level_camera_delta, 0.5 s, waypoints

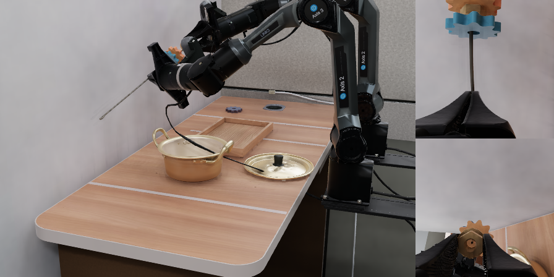R -48 212 1420, -83 31 -47, 12 92 38, 28. L -129 268 1292, -57 15 81, 42 90 13, 3. Camera 484, 0 31 95, 100 0 0

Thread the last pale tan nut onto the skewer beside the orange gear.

R495504494500499499472 L500500500500500500497
